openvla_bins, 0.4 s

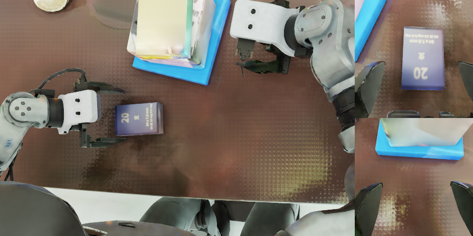R 117 -121 642, -42 -6 91, 21 -98 3, 70. L -104 -3 737, 86 4 52, 4 99 -14, 81. Camera 721, -30 -10 -95

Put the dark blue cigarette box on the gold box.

129 129 127 128 128 128 216 128 131 128 128 127 130 255
